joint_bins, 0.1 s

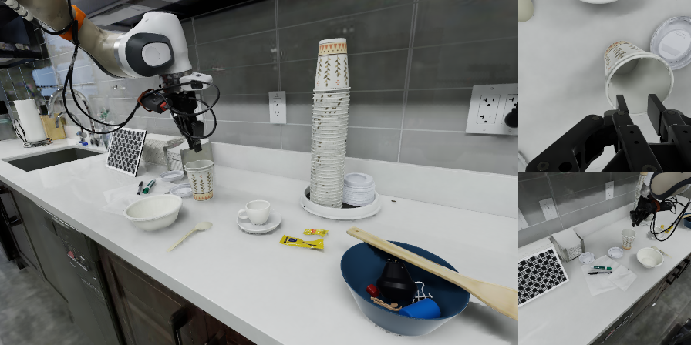R joints 14 12 -10 -110 7 135 14, 650 61 186, 18 7 -98, 22 97 11, 25. Camera 146 -567 361, 75 58 -33, 59 -80 -6

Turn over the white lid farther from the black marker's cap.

129 126 129 125 125 132 117 71
